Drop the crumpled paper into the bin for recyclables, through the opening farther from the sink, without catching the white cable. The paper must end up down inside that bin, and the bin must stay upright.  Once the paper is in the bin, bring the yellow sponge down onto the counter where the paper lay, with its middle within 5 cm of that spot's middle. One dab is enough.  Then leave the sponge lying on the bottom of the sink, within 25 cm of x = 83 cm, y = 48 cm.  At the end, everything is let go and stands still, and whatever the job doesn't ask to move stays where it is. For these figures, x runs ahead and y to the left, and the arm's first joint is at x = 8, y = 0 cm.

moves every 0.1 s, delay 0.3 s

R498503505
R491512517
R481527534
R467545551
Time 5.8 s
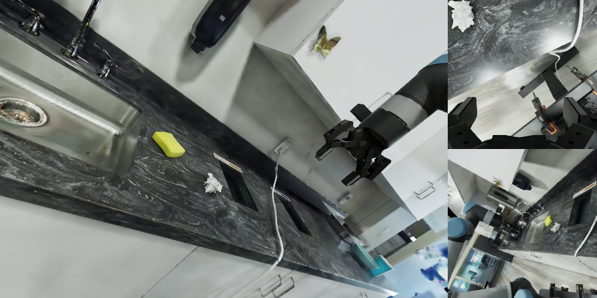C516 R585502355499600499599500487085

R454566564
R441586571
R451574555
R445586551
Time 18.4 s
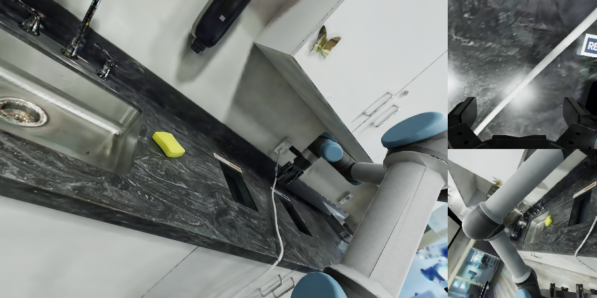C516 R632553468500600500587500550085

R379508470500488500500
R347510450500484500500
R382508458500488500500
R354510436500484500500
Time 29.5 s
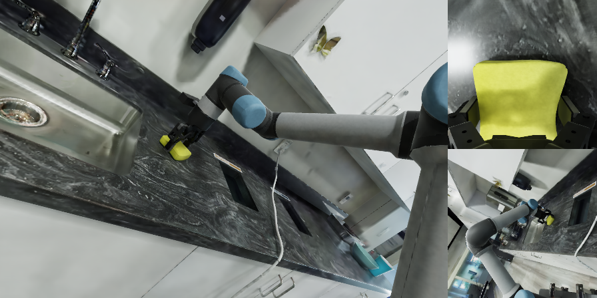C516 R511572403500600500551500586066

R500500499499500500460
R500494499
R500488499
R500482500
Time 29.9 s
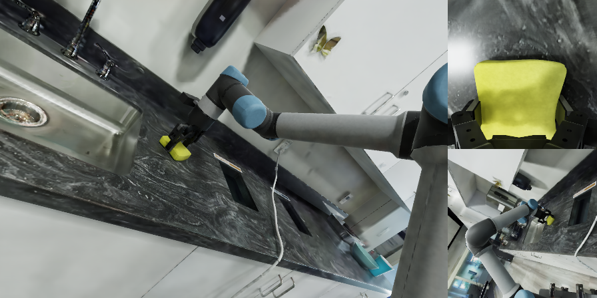C516 R511572403500600500551500586066

R499477501
R499475501
R499474501
R499473501
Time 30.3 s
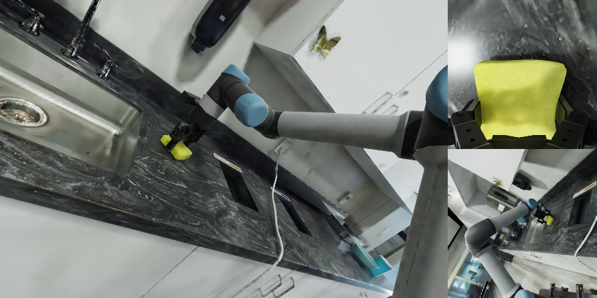C516 R512570403500600499551501586066

R499474501
R499480501
R499486502
R499491502
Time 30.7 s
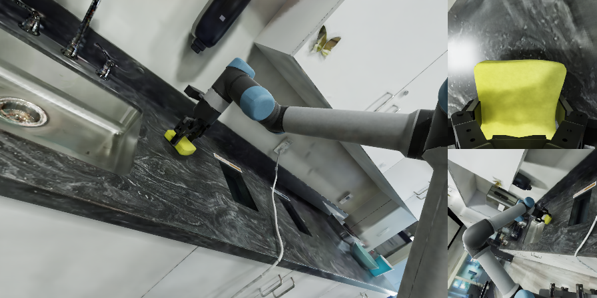C516 R512564403500600499551501586066

R499494502
R499496501
R499497501
R499498501
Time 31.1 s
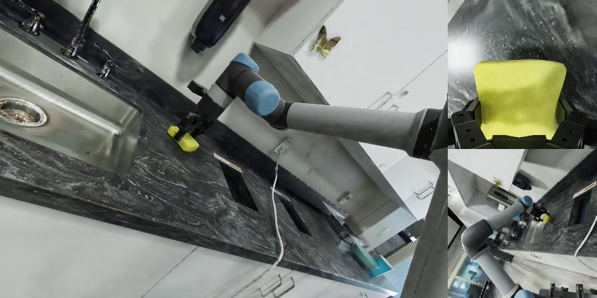C516 R512561403500600499551501586066

hold
hold
hold
hold
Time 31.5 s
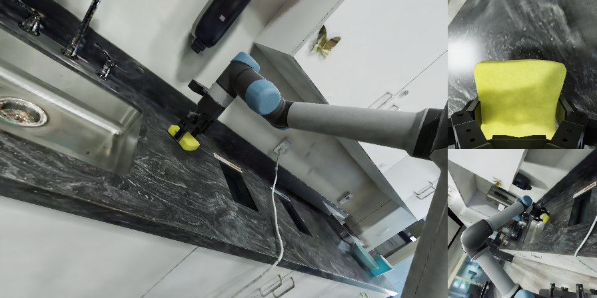C516 R511561403500600499551501586066

R506502499
R521507496
R543514491
R566521484
R585528475
R595532466
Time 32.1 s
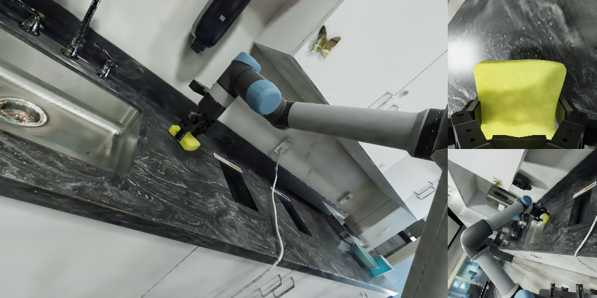C516 R514561403500600499551501586066

R596533460
R587531458
R568525464
R546517474
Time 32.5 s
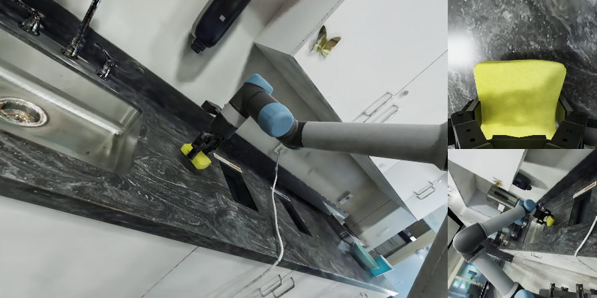C516 R534567397500600499551501586066

R527511483
R515506490
R508504494
R504504496
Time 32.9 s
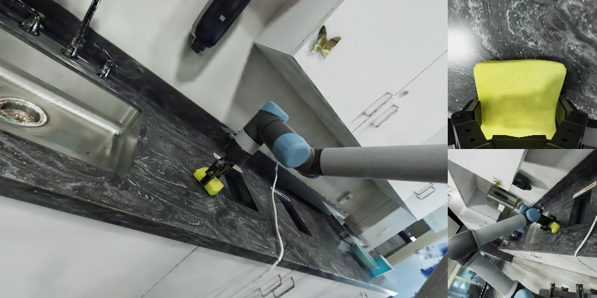C516 R549572389500600500550501586066

R503503498
R502503498
R501502499
R501502499
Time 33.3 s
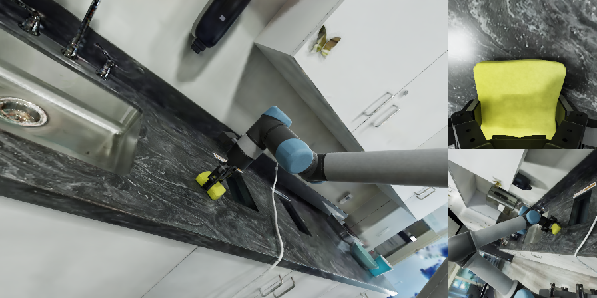C516 R550573388500600500550501586066

hold
hold
hold
hold
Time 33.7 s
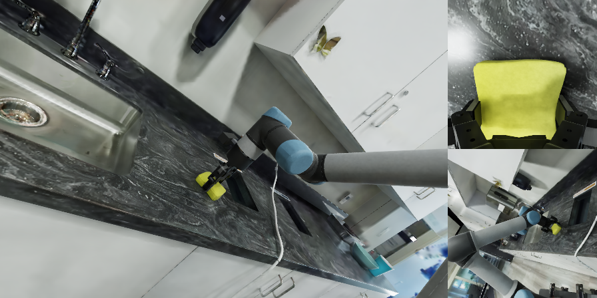C516 R551573388499600500550500586066

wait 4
R496500500
R483497504
R462491508
R435485512
R408478512
R383472508
R403477504
R388474495
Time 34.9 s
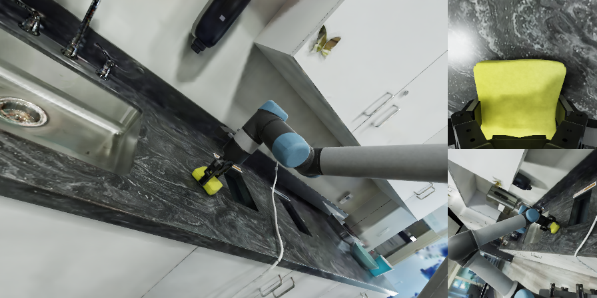C516 R541570390500600500551500586066

R376472483
R399478483
R386475471
R379473458
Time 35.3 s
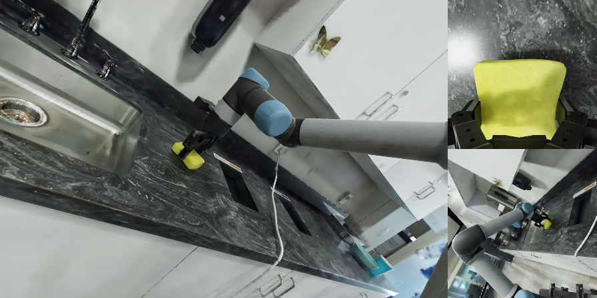C516 R515564391500600500551500586066

R403479463
R398477452
R400478444
R403478438
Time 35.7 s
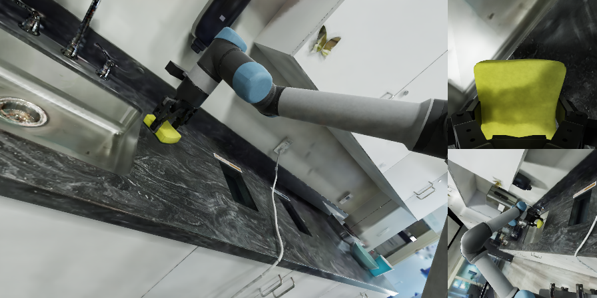C516 R488558385500600500551500586066

R413481438
R433486448
R455491463
R473496477
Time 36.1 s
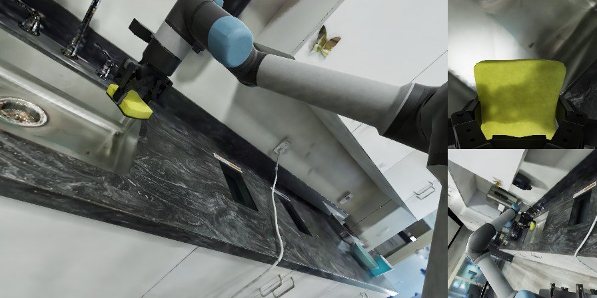C516 R465552372500600500551500586066

R485499487
R492501493
R495502496
R497502497
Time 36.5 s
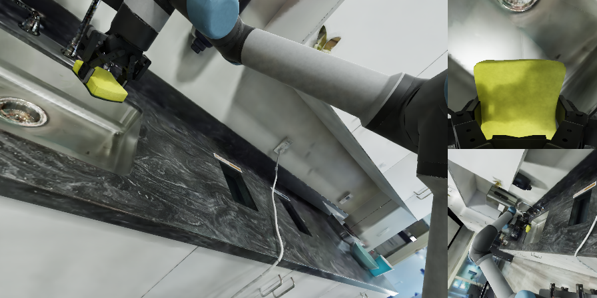C516 R455549364500600500551500586066

R498501499
R500501499
hold
hold
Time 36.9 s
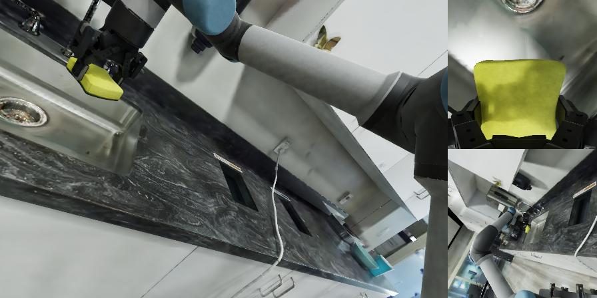C516 R454550363500600500551500586067

R499512502
R496545504
R493589506
R494631505
R496615504
R501629501
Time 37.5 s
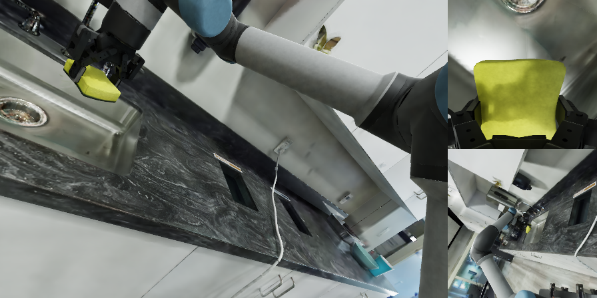C516 R453555364500600499551501586067

R507626497
R509610495
R509581496
R507551497
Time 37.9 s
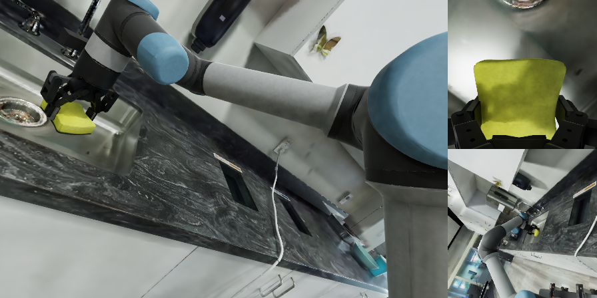C516 R452585364500600499551501586066

R505528498
R503514499
R503507500
R502504500
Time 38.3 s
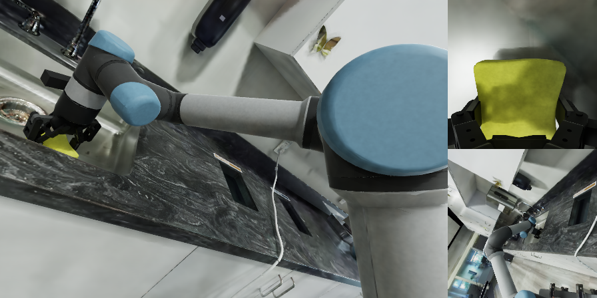C516 R454604363500600499551501586067

R502502500
hold
hold
hold
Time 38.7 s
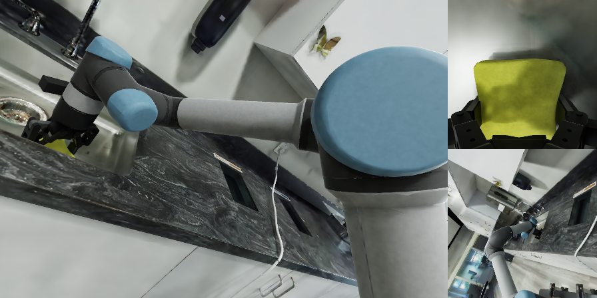C516 R454606363500600499550501586067

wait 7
R499500501
R499501501
R499502501
R499503501
R499504500
R499504500
R499504500501500500518
R499504500501500500518
R499504500501500500518
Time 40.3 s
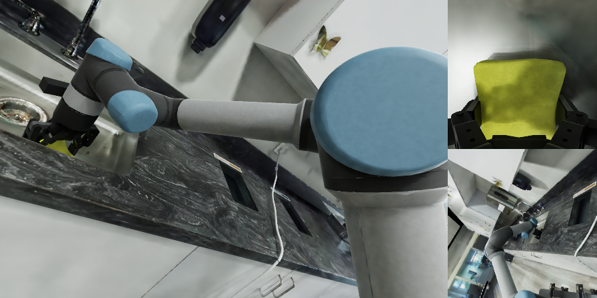C516 R454606363500600499551501586067

R500503500500500500518
R500502499500500500518
hold
hold
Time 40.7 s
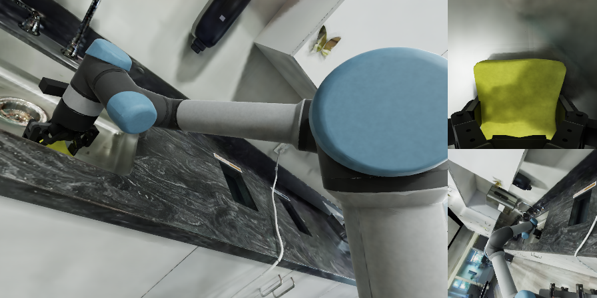C516 R454607363500600500551500586080

hold
R498476501
R496421502
R498367501
R498375501
R502376499
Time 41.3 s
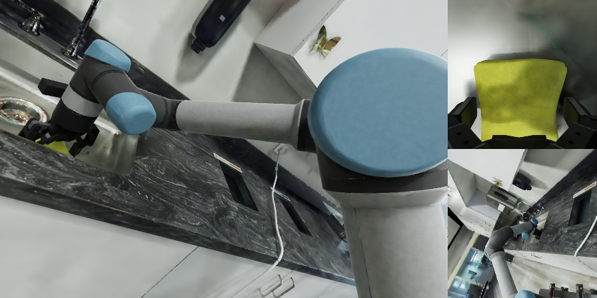C516 R454605363500600500551500586085

R503412498
R503441498
R502464499
R501479500
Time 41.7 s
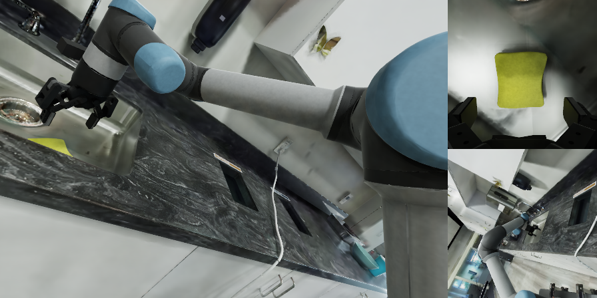C516 R454576364500600500551500586085

R500488500
R500496500
hold
R499504501
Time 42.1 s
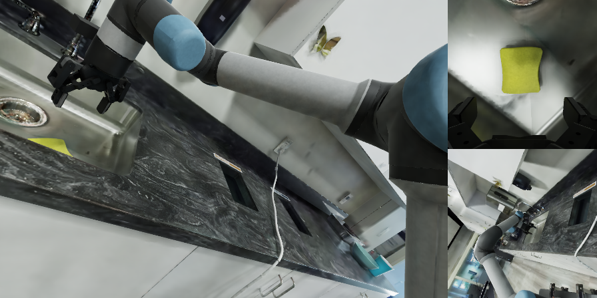C516 R454567363500600500551500586085

R499506501
R500506501
R500506501
R500506500
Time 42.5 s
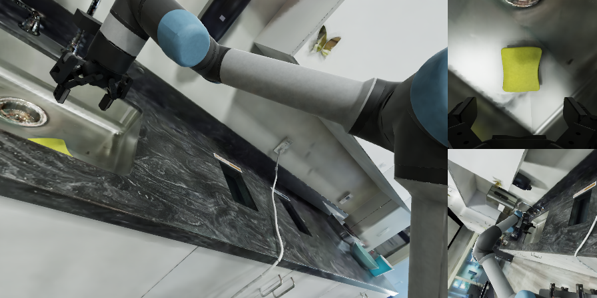C516 R454566363500600500551500586085

R501505500
R501504500
R501503500
R501502500
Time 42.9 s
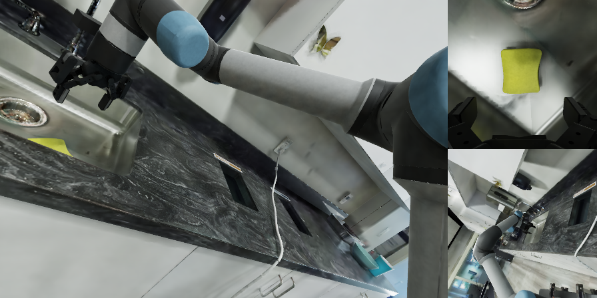C516 R454567363499600500551500586085

hold
hold
hold
hold
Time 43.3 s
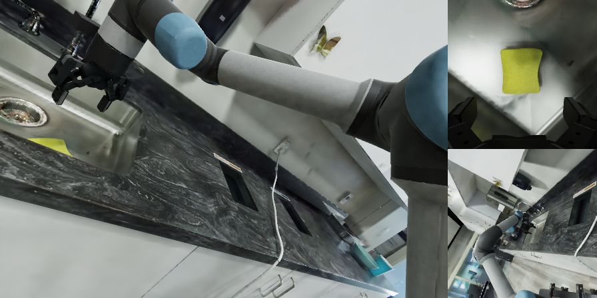C516 R454568363500600500551500586085

hold
hold
hold
hold
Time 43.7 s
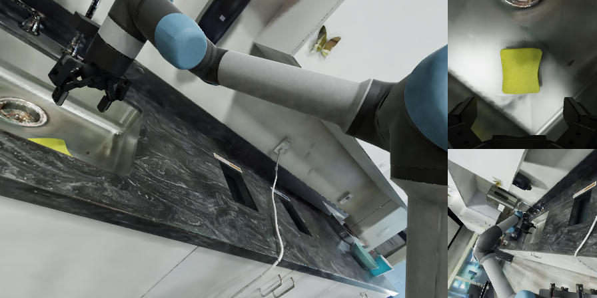C516 R454568363500600500551500586085

hold
hold
hold
hold
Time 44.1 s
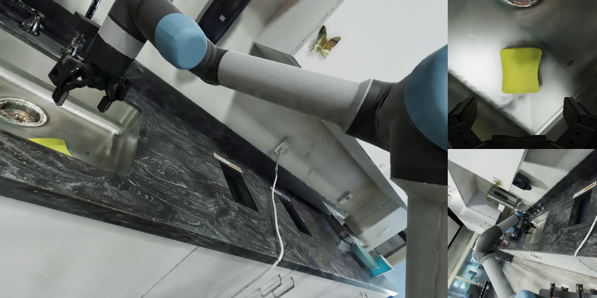C516 R454568363500600500551500586085

hold
hold
hold
hold
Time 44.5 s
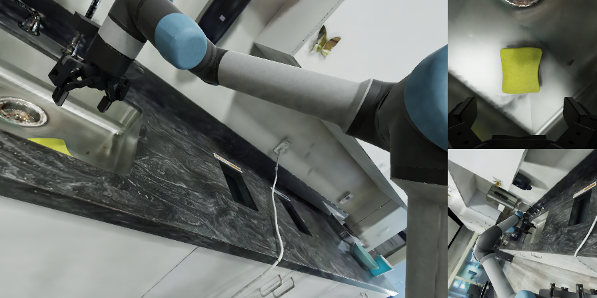C516 R454568363500600500551500586085

done
